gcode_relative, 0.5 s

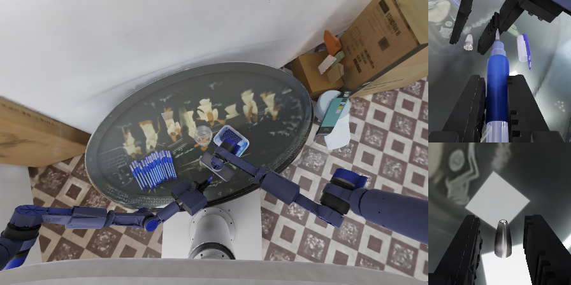R 292 -14 13, -1 -1 -100, -59 -81 1, 19. L 223 32 55, 55 -70 -45, -51 -71 49, 10. Base. Head 0 76. Camera 216 0 932, 22 0 -97, 2 -100 0

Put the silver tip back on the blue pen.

T1 G91 G1 X0.0 Y0.4 Z-0.3 A0.0 B0.0 C0.0 S0.0
T2 G91 G1 X0.0 Y0.0 Z0.0 A0.0 B0.0 C0.0 S0.0
